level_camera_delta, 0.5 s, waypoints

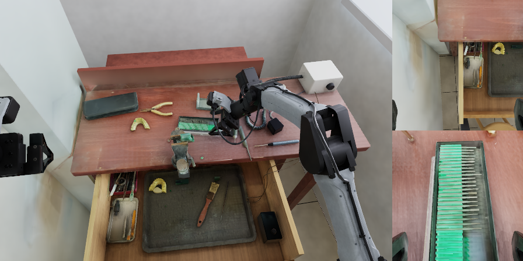R 59 690 543, -73 68 6, 8 1 100, 89. L -329 409 235, -4 89 46, 99 -1 11, 98. Camera 727, 0 81 59, 100 0 0

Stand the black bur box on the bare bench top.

R496510503501499500494 L500500500
